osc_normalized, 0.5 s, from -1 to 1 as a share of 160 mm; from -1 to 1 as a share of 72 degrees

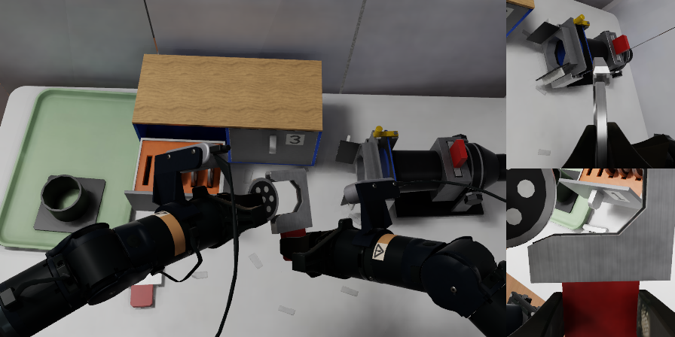R 199 -62 298, 32 70 -64, 37 -71 -60, 40. L 232 2 357, 53 -67 -52, -20 -69 69, 5. Camera -17 -7 956, 44 1 -90, 3 -100 0

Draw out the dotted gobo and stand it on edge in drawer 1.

[-0.002, 0.001, -0.002, 0.000, 0.000, 0.000, 1.00, 0.017, 0.149, 0.015, 0.043, 0.006, 0.016, 1.00]
